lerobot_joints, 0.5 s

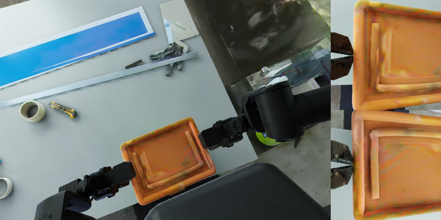R joints -74 -67 110 -144 -38 54 14, 214 -148 192, -1 32 -95, 100 4 0, 3. L joints 15 60 -30 -150 -24 61 -61, 202 165 196, 3 -33 -94, -100 -5 -1, 2. Camera 167 31 986, 26 -9 -96, -33 -94 0
{"right_j1.pos": -73.8, "right_j2.pos": -67.3, "right_j3.pos": 110.2, "right_j4.pos": -143.9, "right_j5.pos": -37.8, "right_j6.pos": 54.2, "right_j7.pos": 14.3, "right_grip.pos": 3, "left_j1.pos": 14.9, "left_j2.pos": 59.7, "left_j3.pos": -30.3, "left_j4.pos": -150.2, "left_j5.pos": -24.0, "left_j6.pos": 60.7, "left_j7.pos": -60.5, "left_grip.pos": 2}

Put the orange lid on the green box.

{"right_j1.pos": -72.1, "right_j2.pos": -65.4, "right_j3.pos": 110.5, "right_j4.pos": -143.5, "right_j5.pos": -37.4, "right_j6.pos": 54.1, "right_j7.pos": 11.5, "right_grip.pos": 3, "left_j1.pos": 16.9, "left_j2.pos": 59.1, "left_j3.pos": -30.4, "left_j4.pos": -148.7, "left_j5.pos": -23.8, "left_j6.pos": 58.5, "left_j7.pos": -57.9, "left_grip.pos": 2}
